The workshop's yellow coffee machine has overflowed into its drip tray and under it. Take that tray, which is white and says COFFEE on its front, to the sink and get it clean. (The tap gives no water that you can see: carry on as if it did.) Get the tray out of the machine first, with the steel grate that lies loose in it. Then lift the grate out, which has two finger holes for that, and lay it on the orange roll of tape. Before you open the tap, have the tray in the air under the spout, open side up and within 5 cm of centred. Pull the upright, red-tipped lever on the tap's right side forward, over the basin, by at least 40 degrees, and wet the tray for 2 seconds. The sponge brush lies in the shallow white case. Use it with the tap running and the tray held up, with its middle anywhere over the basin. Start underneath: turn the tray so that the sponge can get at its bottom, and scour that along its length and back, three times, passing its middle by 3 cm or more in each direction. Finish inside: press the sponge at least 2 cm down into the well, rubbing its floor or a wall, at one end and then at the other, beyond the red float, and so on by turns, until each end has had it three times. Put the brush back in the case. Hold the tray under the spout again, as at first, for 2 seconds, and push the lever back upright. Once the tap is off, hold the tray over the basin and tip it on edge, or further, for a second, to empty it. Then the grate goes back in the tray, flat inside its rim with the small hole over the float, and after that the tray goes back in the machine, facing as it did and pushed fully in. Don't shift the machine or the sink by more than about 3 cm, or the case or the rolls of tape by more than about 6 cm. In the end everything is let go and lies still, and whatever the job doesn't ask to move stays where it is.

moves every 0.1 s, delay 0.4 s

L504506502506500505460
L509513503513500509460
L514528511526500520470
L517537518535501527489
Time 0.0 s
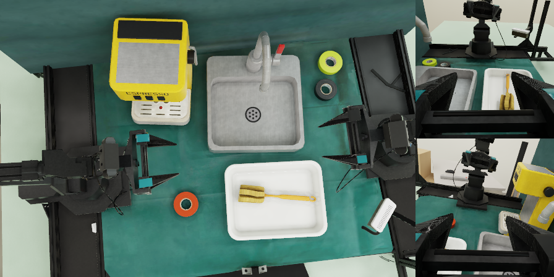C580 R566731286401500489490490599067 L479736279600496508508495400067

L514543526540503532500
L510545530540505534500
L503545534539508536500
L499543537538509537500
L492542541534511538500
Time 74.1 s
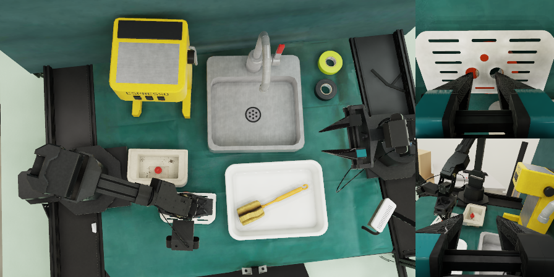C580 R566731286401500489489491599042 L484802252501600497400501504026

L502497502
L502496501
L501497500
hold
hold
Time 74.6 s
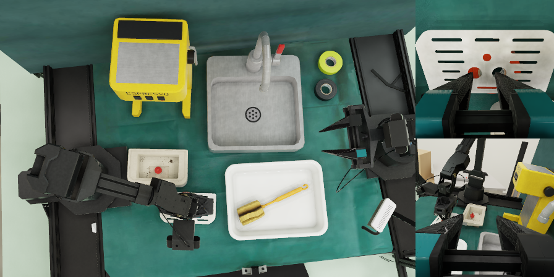C580 R566731286401500489489491599042 L485802252502600496400502503026

hold
hold
hold
L498502501501500501500
L497504501
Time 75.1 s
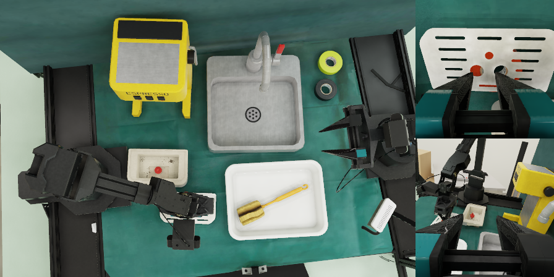C580 R566731286401500489489491599042 L485801252503600496400503503026

L495507501501500503500
L494511501501500504500
L493513501501500505500
L494513501501500505500
L496509501501499504500
L495509501501499504500
L496508500501500503500
L496508500501500503500
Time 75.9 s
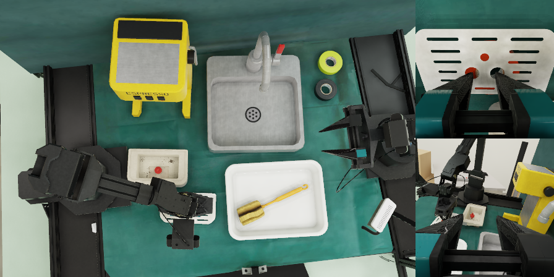C580 R566731286401500489489491599042 L484803253501600497400501503026

L496508501501500503473
L496508501501500503473
L494509501501500504487
L494509501501499504488
L495508501501499504488
L495508501501500504490
L494508501501500504490
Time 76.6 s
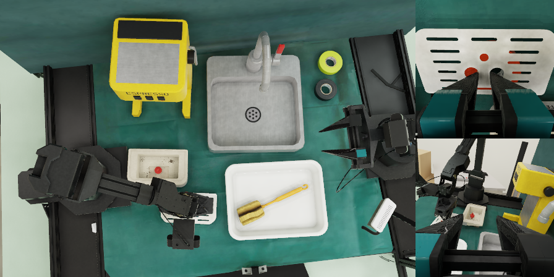C580 R566731286401500489489491599042 L484803253501600497400501503013

L494508501501500504490
L495508501501499504490
L495508501501499503490
L498501500500500501490
L500495499499500499490
L503483500499500497490
L505471500499500494490
L496466515499501495490
L488467529500501496490
L477474546
L470480555502499499490
L463490556502499502490
L457498554502499504490
L458506546500499507490
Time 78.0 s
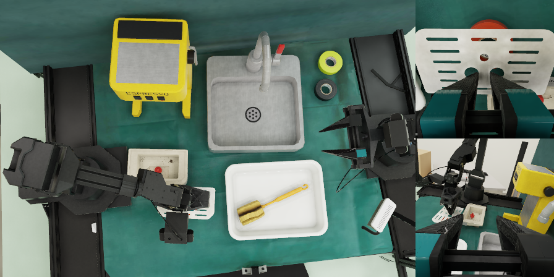C580 R566731286401500489489491599042 L482791259507600496400507505013

L461510538499498508490
L474509522499497507490
L487505510499498504490
L495503502
L498503501
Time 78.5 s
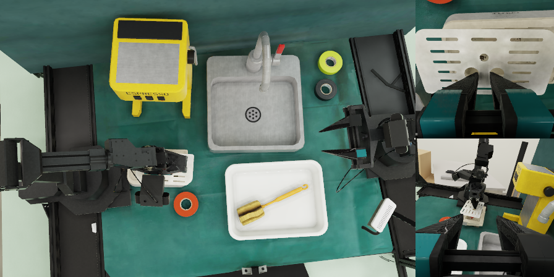C580 R566731286401500489489491599042 L466787283504600498400504505013

L498503500
L498503500
L499503500
L498503500
L499503500
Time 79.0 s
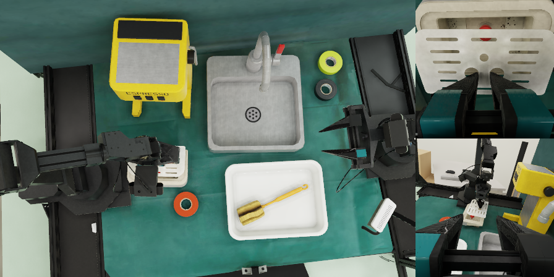C580 R566731286401500489489491599042 L461788287501600498400501503013

L499502500
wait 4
L499504498500499501490
L497508496
L497515493500499500490
L497520490501499498490
L500519491
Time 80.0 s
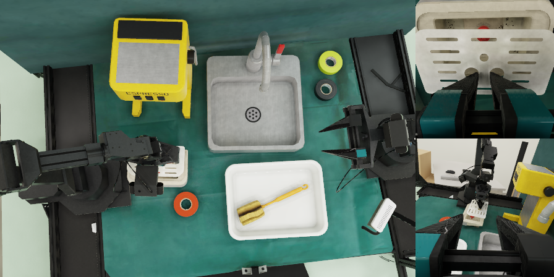C580 R566731286401500489489491599042 L460789287499600498400499503013

L502515494501501498490
L502511497
L502507498500500498490
L502504498
L501502498
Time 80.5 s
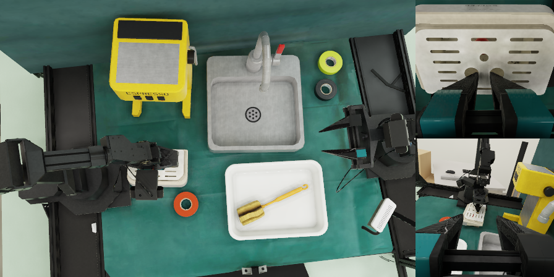C580 R566731286401500489489491599042 L460796285500600498400500501013

L500501498
L500501498
hold
L499501498
hold
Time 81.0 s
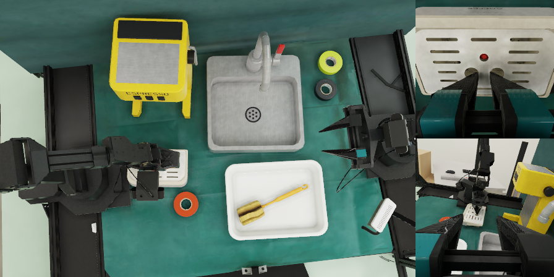C580 R566731286401500489489491599042 L461798285502600498400502501013

hold
hold
L499501499500501500514
L500500500500501500512
L500500500500500500509
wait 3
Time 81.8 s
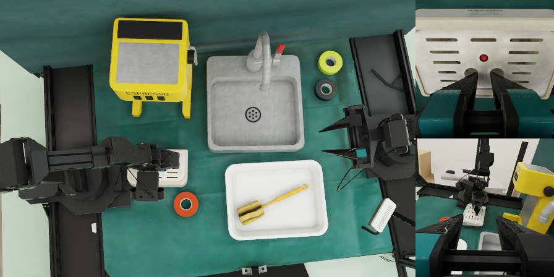C580 R566731286401500489489491599042 L460798284502600498400502501019

L502495501
L504490501501500498500
L506485493504499501534
L507482484506497504534
L507487464513499505520
L506494449519501505500
L502504447521506502500
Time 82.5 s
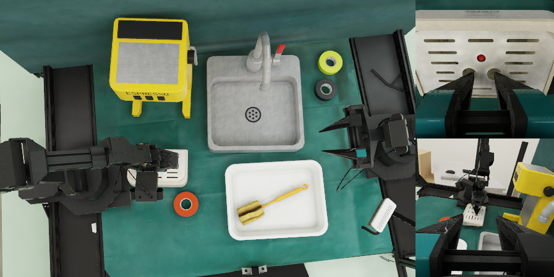C580 R566731286401500489489491599042 L460797284501600498400501500030

L497510454521508499500
L499517478513507497500
L503522496506506497500
L505516518501503497500
L504508529
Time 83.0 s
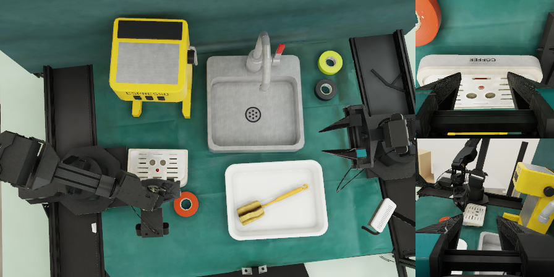C580 R566731286401500489489491599042 L459796266494598521400495496057

L504502537
L503500540500501498500
L503499541
L502499541
L502498541
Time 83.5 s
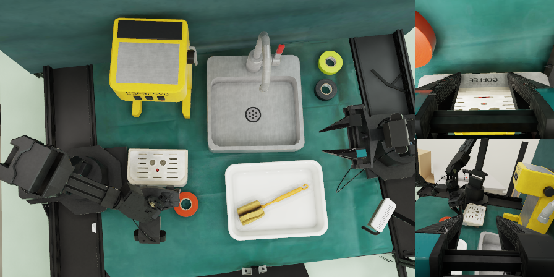C580 R566731286401500489489491599042 L460802267498596528400498502057

L502498541500501499500
L501499539
L501499537
L501499532
L501499529
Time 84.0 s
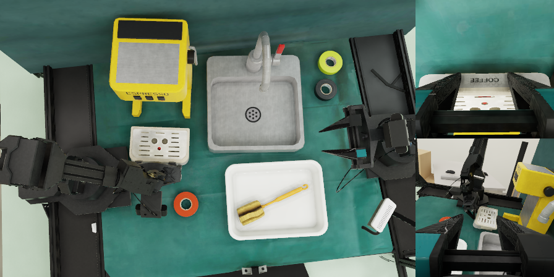C580 R566731286401500489489491599042 L461802284499596528400498504057

L503499532
L505498536
L506497538
L505497537
L504497531
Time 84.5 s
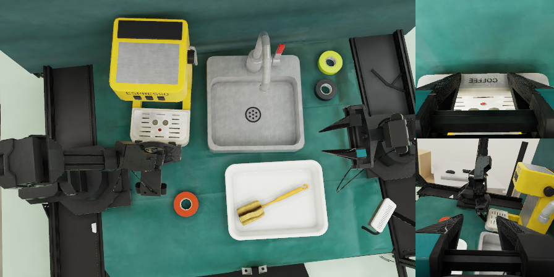C580 R566731286401500489489491599042 L461803299499596527400498504057

L504497526
L503497519501499498500
L503497516
L503496511
L503496509
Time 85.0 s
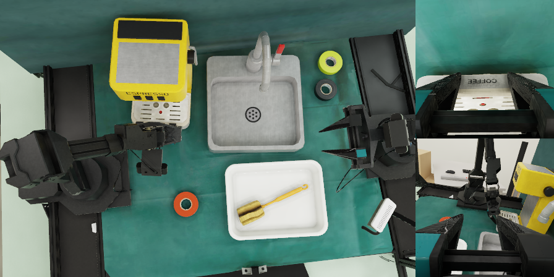C580 R566731286401500489489491599042 L461803312499596527400497504057

L503496509
L503496509
L503496509
L503496509
L503496509
